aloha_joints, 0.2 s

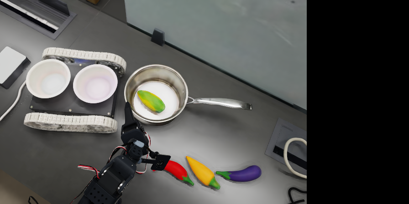R joints 8 -52 33 73 -36 -18, 222 28 109, 61 24 -76, 42 71 56, 74. Camera 99 -63 667, 32 15 -93, 50 -87 3
[0.133, -0.914, 0.576, 1.272, -0.634, -0.321, 0.72]

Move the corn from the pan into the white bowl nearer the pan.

[0.154, -0.634, 0.337, 1.269, -0.370, -0.356, 0.72]
